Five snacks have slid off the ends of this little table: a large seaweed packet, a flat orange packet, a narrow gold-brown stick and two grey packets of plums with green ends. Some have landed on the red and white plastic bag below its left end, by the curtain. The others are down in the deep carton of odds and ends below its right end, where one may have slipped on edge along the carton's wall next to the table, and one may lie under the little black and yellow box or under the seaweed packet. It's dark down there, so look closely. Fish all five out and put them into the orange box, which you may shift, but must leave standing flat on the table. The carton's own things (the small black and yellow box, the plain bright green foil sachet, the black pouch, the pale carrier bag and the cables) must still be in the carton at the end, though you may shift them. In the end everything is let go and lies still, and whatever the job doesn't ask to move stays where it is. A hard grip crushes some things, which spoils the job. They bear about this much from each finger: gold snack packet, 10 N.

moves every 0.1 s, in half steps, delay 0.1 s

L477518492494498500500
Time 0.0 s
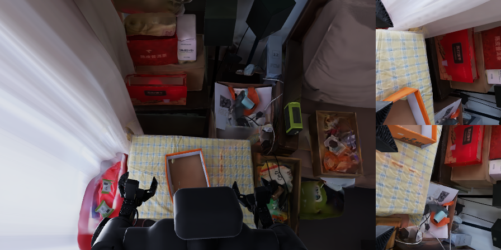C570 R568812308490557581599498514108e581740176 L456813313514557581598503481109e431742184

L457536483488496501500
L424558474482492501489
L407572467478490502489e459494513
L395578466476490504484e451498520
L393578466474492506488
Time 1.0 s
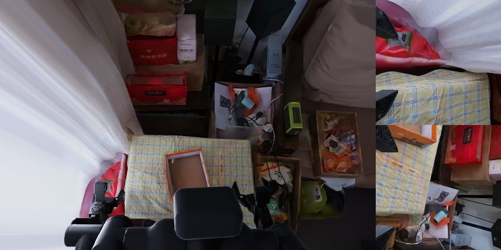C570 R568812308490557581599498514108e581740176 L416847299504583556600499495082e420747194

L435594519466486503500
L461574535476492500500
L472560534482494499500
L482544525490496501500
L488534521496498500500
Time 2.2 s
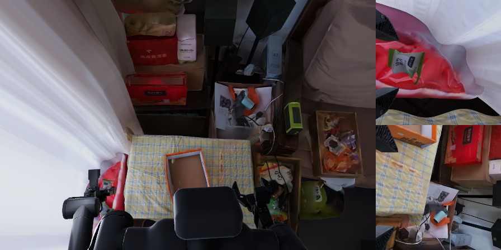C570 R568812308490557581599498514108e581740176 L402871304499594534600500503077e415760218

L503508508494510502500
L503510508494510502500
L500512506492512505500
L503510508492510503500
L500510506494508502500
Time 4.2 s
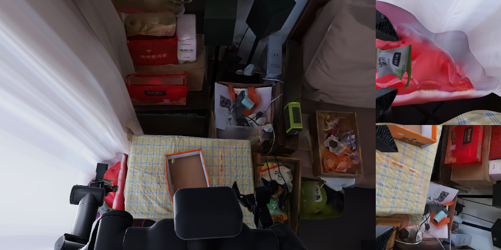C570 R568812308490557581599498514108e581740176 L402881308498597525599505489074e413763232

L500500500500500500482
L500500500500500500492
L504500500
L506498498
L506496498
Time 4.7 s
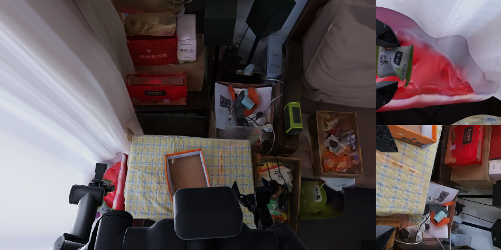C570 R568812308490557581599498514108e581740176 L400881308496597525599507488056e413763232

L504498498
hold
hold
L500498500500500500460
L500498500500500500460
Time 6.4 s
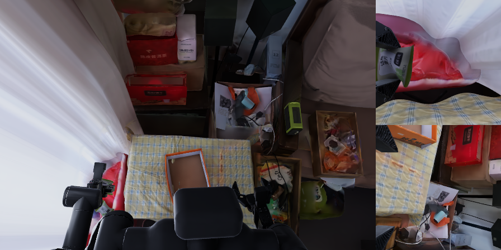C570 R568812308490557581599498514108e581740176 L406858304497596527599506491051e412758220

L583404510506496498490
L604420522508496495490
L611430534508496497490
L617438537508498495490
L613444542508498497490
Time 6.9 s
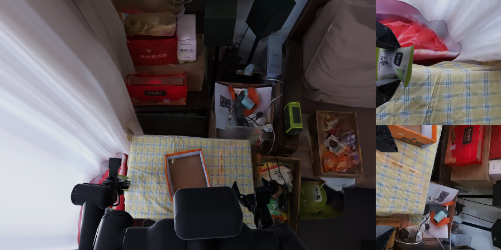C570 R568812308490557581599498514108e581740176 L433835308498595531600504495051e426766219

L615452535506496498490
L631454536504498496490
L635458536500498494490e567536563
L635464536495498492490
L633472536493498490490
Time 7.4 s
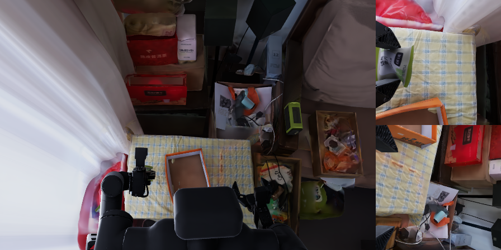C570 R568812308490557581599498514108e581740176 L460824316499594533600502499051e433771232

L625476529492502495490
L626484527490502497490e410434683
L625490529490502499490e475446678
L609528530484502501490e542480633
L592562527478500502490
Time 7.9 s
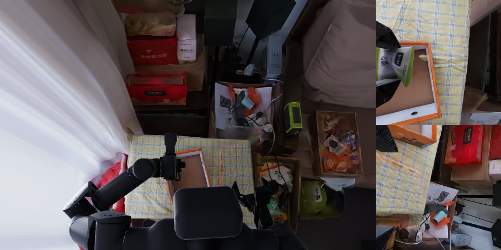C570 R568812308490557581599498514108e581740176 L492820323505597523600495502051e417762265

L555584514476496504490
L520590504478498506490
L500582500482498505490e527490536
L500566498486498505490e521486537
L496550502490500505490
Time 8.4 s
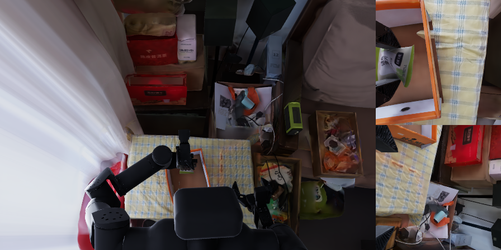C570 R568812308490557581599498514108e581740176 L502840325502600505600498504051e431762279

L500542500492500503490
L500534500
L502528500
L502516500500500500515
L502504500500502500515e499494508
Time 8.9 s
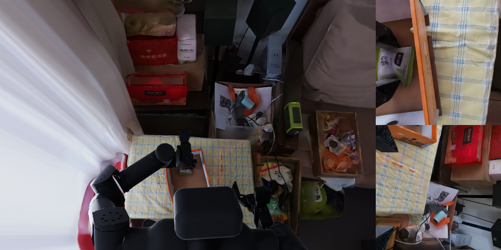C570 R568812308490557581599498514108e581740176 L502849326501600501600499505052e435762282

L502500500500502500513e497494508
L498500502500500502505
hold
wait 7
L498472500514496495500
L496444502527494492500
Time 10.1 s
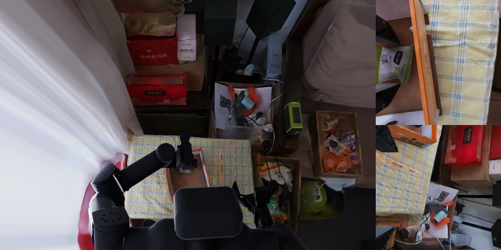C570 R568812308490557581599498514108e581740176 L502848326501600503600499505065e433761281

L490420495537492487500
L487406493543490485500
L474418480543488485500
L468432468539488485500
L438460445524482494500
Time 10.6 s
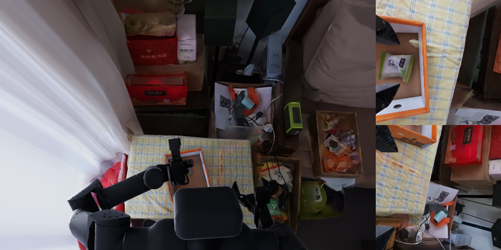C570 R568812308490557581599498514108e581740176 L497829326508592539598486512065e415760265

L414478428512476499500
L400500421506474502500
L396514418506474502500
L395522416506476502500
L397526411504476502500
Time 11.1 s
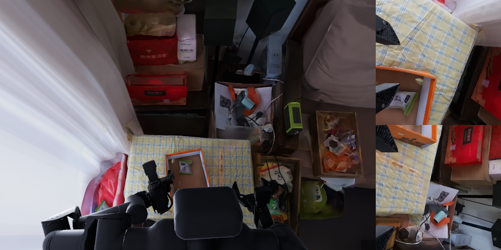C570 R568812308490557581599498514108e581740176 L473825311498585552593482532065e398751245

L397528411498478502505e461444435
L397532411494480500505e464440449
L394532420492482501505
L394534420488484503500
L394536424486484503500
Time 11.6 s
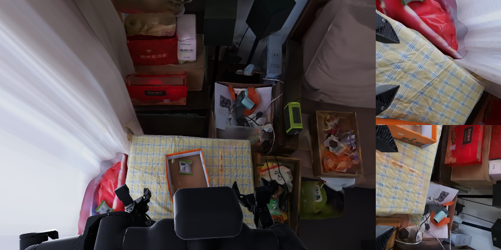C570 R568812308490557581599498514108e581740176 L447833290488586549585483550070e388736233

L396538426488484503500
L395550434488482503500
L397562440486482503500
L405578469486482503500
L413592491486480503500
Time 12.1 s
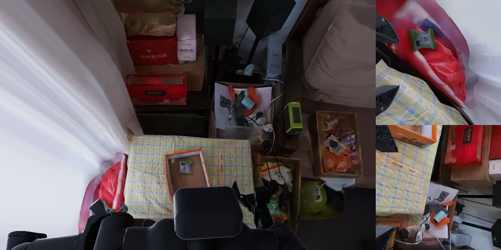C570 R568812308490557581599498514108e581740176 L420847273480591535575491566070e385728233

L431596519490482503500e523546484
L442596530492484503500e531558484
L452578530496484502500
L462562527496488502500
L476546522
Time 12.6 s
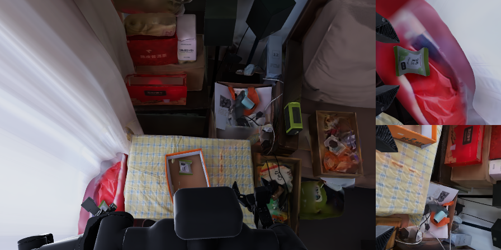C570 R568812308490557581599498514108e581740176 L405870275474594522564500577070e390738231

L479534520
L489518511
L496504504
hold
hold
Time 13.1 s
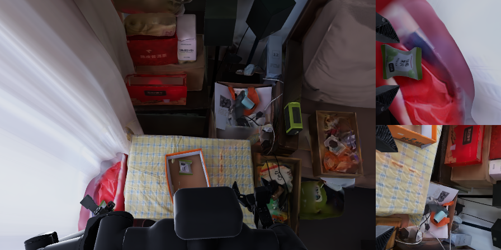C570 R568812308490557581599498514108e581740176 L401876277473594521563500578070e393743232

hold
L498504504494500496500
L494510504485500493500
L487506511488500497500
L485506513492500499500
L490510507490500497500
L490508507492498499500
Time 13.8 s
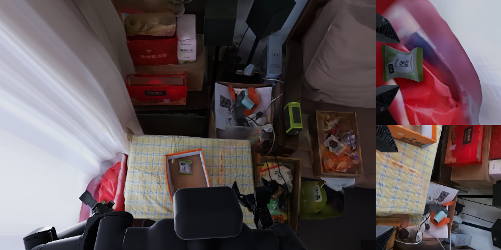C570 R568812308490557581599498514108e581740176 L401878277477597511563506578070e392743235

L493508509
L496512504
L496512502
L496512502
L498514500
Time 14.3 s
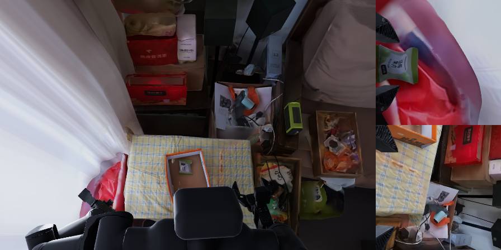C570 R568812308490557581599498514108e581740176 L399881278477597509562507578070e393744236

L500512500
L498512502
L498514502
L498512502
L500510500
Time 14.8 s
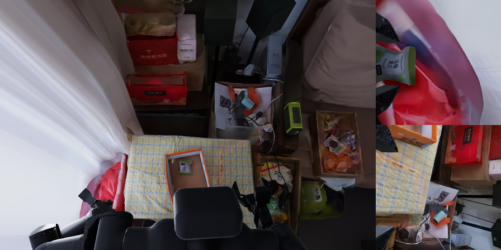C570 R568812308490557581599498514108e581740176 L398884279477597509562507578070e395747237

L500508500
L500506500500502500482
L500502500500502500482
L502500500500500500460
L502500500500500500460
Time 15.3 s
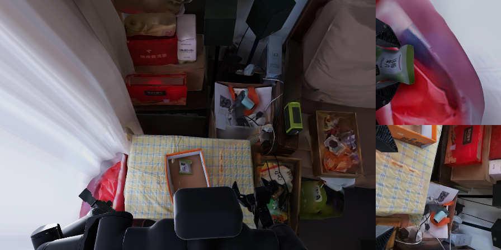C570 R568812308490557581599498514108e581740176 L398885279477597509562507578053e396748237

L500500496500500500460
L498498496500500500460
L498498498500500500460
hold
hold
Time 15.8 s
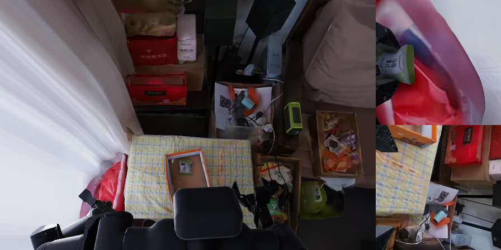C570 R568812308490557581599498514108e581740176 L398885279477597509562507578048e395746237

hold
L504478502
L506456502
L513430511508506503490
L520414521517510507490
L532400524521512508490
L534390528523512508490
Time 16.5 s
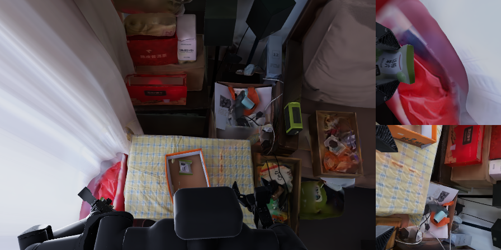C570 R568812308490557581599498514108e581740176 L401869283474595519566503575048e389737235

L538386529525512508490
L536386529525512508490
L552398528525514508490
L565404533525514510490e502500480
L587426534506514500490e500498496
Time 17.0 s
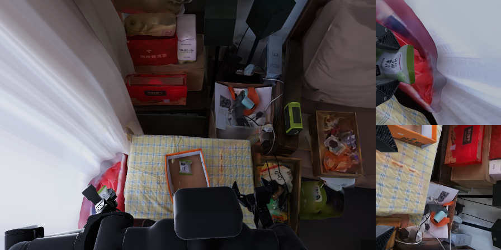C570 R568812308490557581599498514108e581740176 L411839293469584545575492566048e384727236

L597442537489516489490
L606450554489518487490
L613464556489516487490
L620476553489514485490
L621476557489514487490
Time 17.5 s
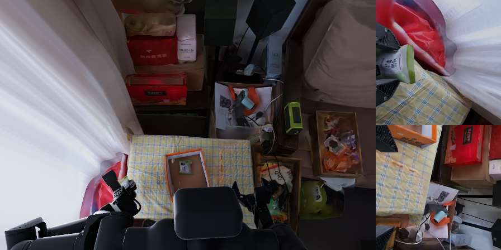C570 R568812308490557581599498514108e581740176 L437828302482590539583492556048e386731239

L621480557489516489490
L621480561493516488490
L618484555493518492490e573590541
L618486551494520494490e582584552
L618488553494518494490
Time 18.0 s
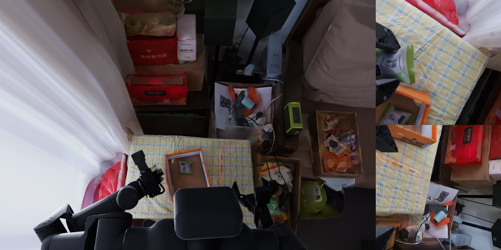C570 R568812308490557581599498514108e581740176 L468825313496595531590490543048e400752247

L618490551494518496490
L618502549494518496490
L616512547494520494490
L581538532488520497490
L550558522484522501490
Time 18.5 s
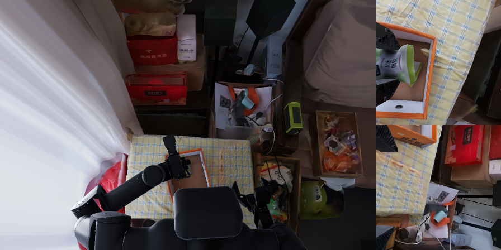C570 R568812308490557581599498514108e581740176 L498826324505597523595488528048e421765263

L519564513486516503490e522490550
L507556508490512503490e509488537
L496548502494508504490
L498540500496506502490
L502532498
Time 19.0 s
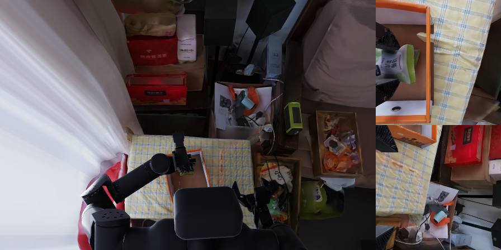C570 R568812308490557581599498514108e581740176 L502841326507599513598491517048e427764273

L498528500
L502516500500500500518
L500506498500500500518e497494508
L502500498500500500515e497494508
L498500500500500502506
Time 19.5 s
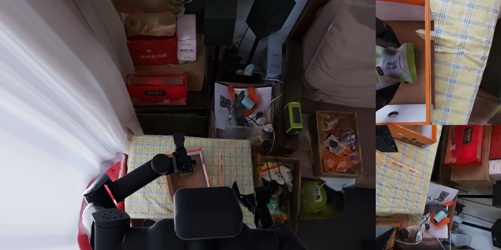C570 R568812308490557581599498514108e581740176 L502844326506599513598491517064e428764274

hold
hold
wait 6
R517518493494508502493 L498474502508500497500
R537534487488516505493 L496450502516500495500
R563556479480526505483e511512511 L484422501527500490500
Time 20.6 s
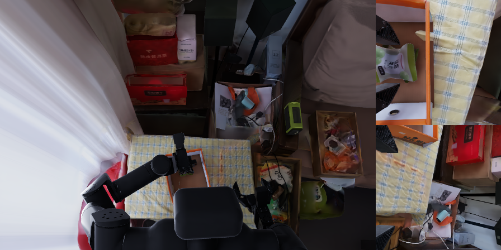C570 R570814307491560580599500511106e580741177 L502841326507598516598490517065e425763272

R578570474477532508486e517520517 L472404500537500487500
R584576472474532506478 L443416492534502493500
R588576471472534506484 L421432486526502500500
R586576475477534508479e505540534 L399460488519500507500
R589574479479532508486e521538539 L391482486515500511500
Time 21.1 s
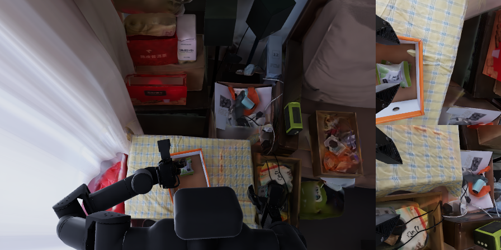C570 R589833298507577564598507481079e579748182 L488822326511590542598482513065e406754261

R587584479474532506479 L383494487513498513500
R585582488474534506485 L385496485513498511500
R570582499477536510488e516558577 L395496486511500509500
R567582507475538510494e525556588 L403498485509500509500
R555580514475532508500 L421496490509500507500e468442474
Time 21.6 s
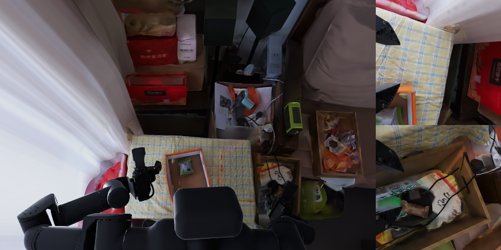C570 R609856292516591539586506450055e581760197 L460820324502585553599490512065e388736251

R546574527481528507500 L439498491507500508500e478454480
R532562524484524507500 L455498491504500506500
R526552520488520505500e527516566 L465498495
R517540517494512502500e537502541 L484500495
R519532507 L496500496
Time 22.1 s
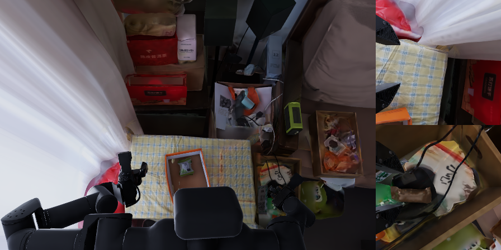C570 R618873296518596520573501431053e584769217 L446819322498582557599494512065e383725248

R508518501
R502504502
hold
hold
R502504506
R505510508500502500500
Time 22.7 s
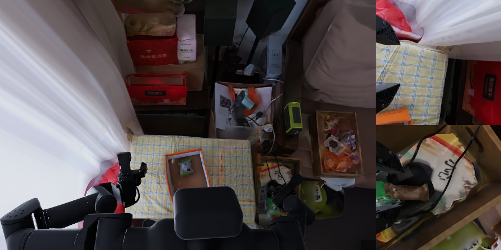C570 R620876296518597519573500431053e588769220 L446819322498582557599494512065e383725248

R505510508
R504510506e521496508
R504512506500502502500e525494508
R508512499
R504512504
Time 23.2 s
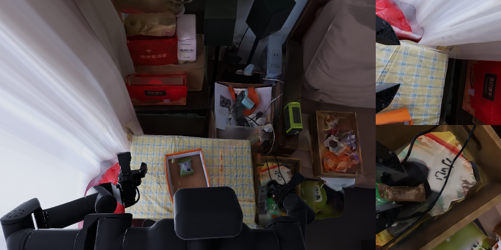C570 R621879298518597519571501430053e590769222 L446819322498582557599494512065e383725248

R502512506
R502512504
R504512504e517496509
R504512504e519496511
R506512502
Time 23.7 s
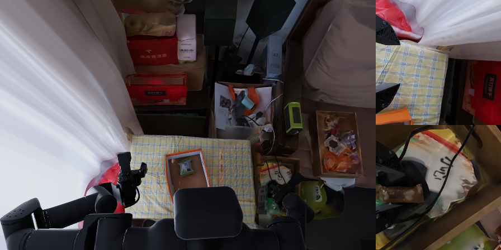C570 R622882299517597519571501430053e592769224 L446819322498582557599494512065e383725248

R500514502
R502514504
R502512504
R502510504500500498495
R502508504500500498495
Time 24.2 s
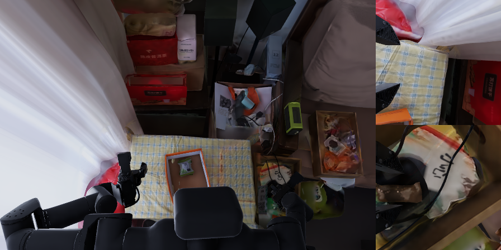C570 R623885299518597518571500430053e593769227 L446819322498582557599494512065e383725248

R498504500500500500495e512496503
R498502500500500502495e514494501
R504502496498498500495
R502502496498500500495
R498500500500500500495
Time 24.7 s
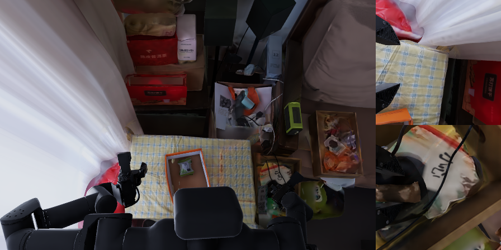C570 R623886299518597518571500430045e595769228 L446819322498582557599494512065e383725248

R498500500500500500495
R498500500500500500495
R500500498500500500495
R500500498500500500495
R500500498500500500495
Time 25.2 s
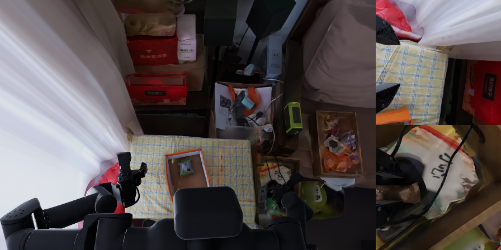C570 R623886299518597518571500430038e595769228 L446819322498582557599494512065e383725248

R500500500500500500495
R500500500500500500495
R500500500500500500495
R500500500500500500495
R500500500500500500495
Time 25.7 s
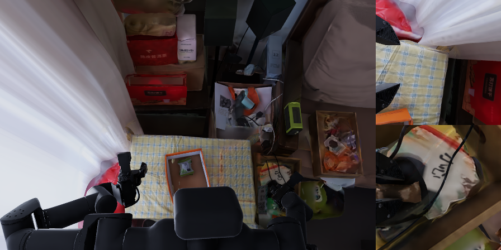C570 R623886299518597518571500430031e595769227 L446819322498582557599494512065e383725248

hold
hold
hold
R498478498500500500495
R496456496500500500508
R487430493506496498500
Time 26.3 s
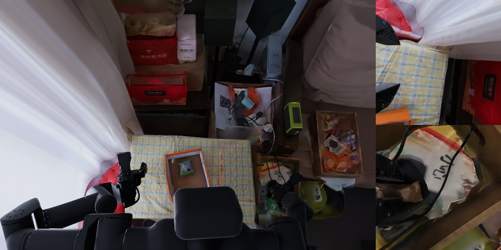C570 R622883299518597518571500430028e595768225 L446819322498582557599494512065e383725248

R479414490510490497500
R467400484510486497500
R465390483512486495500
R449390488514486495500
R435398485514484495500
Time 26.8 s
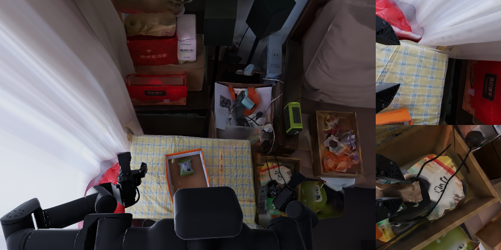C570 R614858298518594529578504437028e595762207 L446819322498582557599494512065e383725248

R415412492514484497500e497462436
R407422493512486497500e496466448
R390436498510484497500
R384444503512484497500
R376452505512484499500
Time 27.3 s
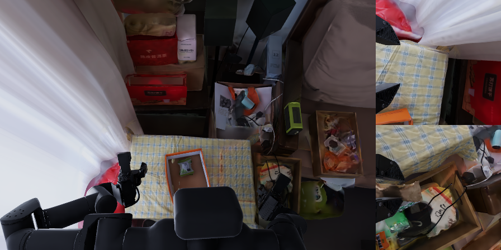C570 R592837298518589542586507449028e592755194 L446819322498582557599494512065e383725248

R376454503512486499500e489494487
R374456505512486499500e494500496
R372460504510482499500
R370464506504482500500
R368464510498482500500
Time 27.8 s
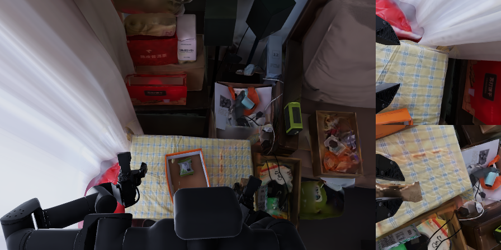C570 R562826298515584552592508461028e587755192 L446819322498582557599494512065e383725248

R369466516496480502500e468550557
R371468518498480502500e465550563
R371480516498480500500
R367488514496480500500
R389528512488480497500
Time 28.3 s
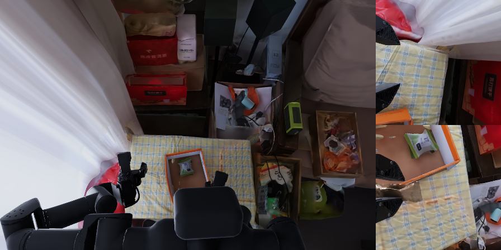C570 R530820300507587550597505477028e576766204 L446819322498582557599494512065e383725248

R409562511483478491500e450534580
R453580510483484489500e481526574
R483580511487488491500
R500570506489492491500
R500558504489492493500
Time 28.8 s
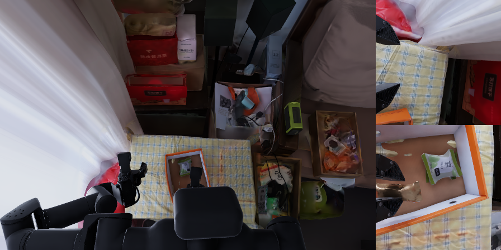C570 R515838301507592537600496492028e567773220 L446819322498582557599494512065e383725248

R500548504494496496500e513508537
R500540506496498498500e521506535
R504532504
R500524504
R502514502500500498516
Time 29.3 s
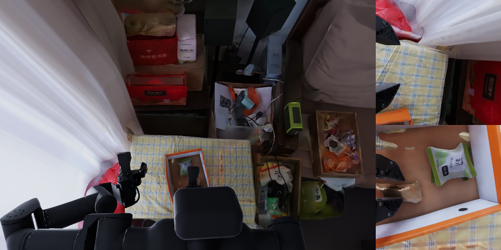C570 R514847301508594534600494494028e568774225 L446819322498582557599494512065e383725248

R502506502500500498516e511502511
R500500504502500500511e513502511
R502502504
hold
hold
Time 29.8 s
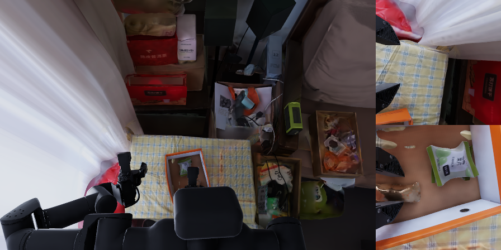C570 R514848301508594534600493494042e569774227 L446819322498582557599494512065e383725248

hold
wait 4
R504474498498500502500
R506448498
R516416503500502506500
R524396498501502508500e523496486
